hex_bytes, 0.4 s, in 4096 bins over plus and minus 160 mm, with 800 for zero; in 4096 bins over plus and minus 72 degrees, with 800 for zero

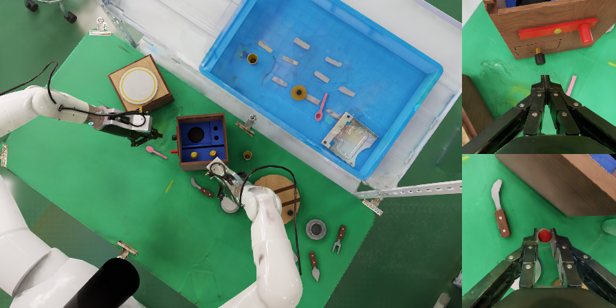R -21 1481 153, -24 94 25, 73 0 69, 17. L -239 1459 300, 59 81 -6, -9 0 -100, 0. Camera 1539, 0 99 16, 100 0 0

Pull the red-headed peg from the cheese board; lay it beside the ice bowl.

7F57F98547FB7FF812FA2800800800800800800FFF
